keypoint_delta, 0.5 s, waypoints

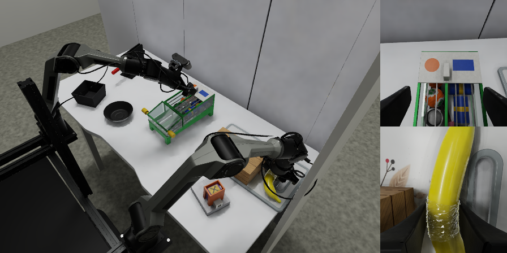R 300 799 526, 0 96 29, 72 21 -67, 36. L -16 652 844, 53 70 48, 67 0 -74, 90. Camera 836, 0 73 69, 100 0 0

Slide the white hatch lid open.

R500494501486497508506504490 L500500500497500504503500497
